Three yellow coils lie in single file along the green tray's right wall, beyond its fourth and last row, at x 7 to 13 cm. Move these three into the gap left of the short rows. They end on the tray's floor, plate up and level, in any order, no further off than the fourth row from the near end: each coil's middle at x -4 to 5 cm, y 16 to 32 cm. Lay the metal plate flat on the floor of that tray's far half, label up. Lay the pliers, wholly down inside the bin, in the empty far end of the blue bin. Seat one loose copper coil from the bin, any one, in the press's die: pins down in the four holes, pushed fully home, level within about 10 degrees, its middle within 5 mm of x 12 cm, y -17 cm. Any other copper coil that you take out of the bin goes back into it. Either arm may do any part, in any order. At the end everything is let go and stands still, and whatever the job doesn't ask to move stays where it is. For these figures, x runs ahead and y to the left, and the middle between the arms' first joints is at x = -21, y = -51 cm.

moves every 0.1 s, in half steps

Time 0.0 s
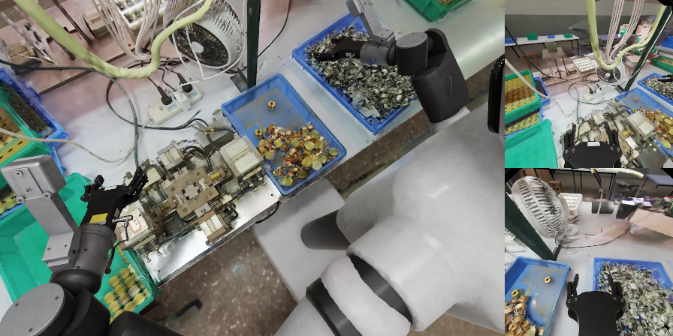C572 R555655399447559561575498567071e637647302 L434621288484557581598500519071e500625193

L515506514500504500466
L529512527500508500466
L556524553500514500479
L577532571498518500500e500496496
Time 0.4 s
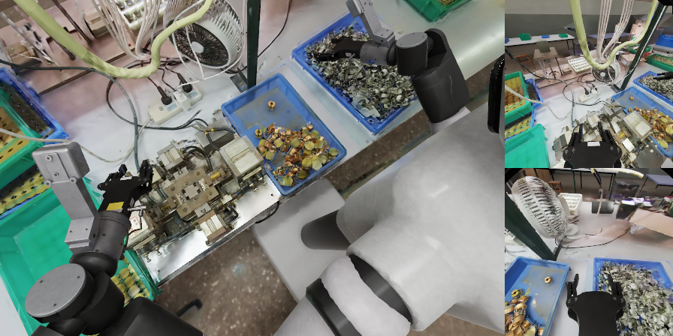C572 R555655399447559561575498567071e637647302 L441624295489557581599501513038e500626194

L591536583498522500500e494496497
L595542583496522500500
L597540587498524498500
L597538587500524498500
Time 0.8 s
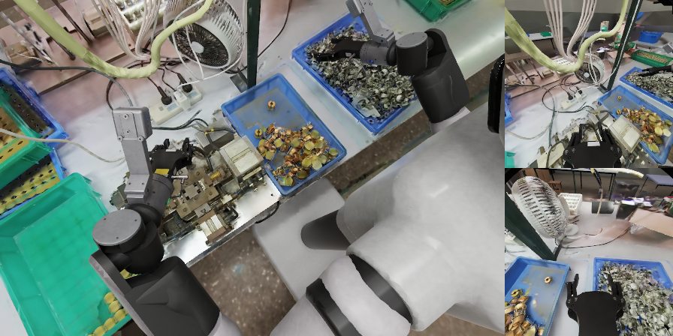C572 R555655399447559561575498567071e637647302 L459632312502559581600500498038e498627197

L593540589500524500500
L592542591500524500500
L586546590490514501500
L584548590482506502500e458522586
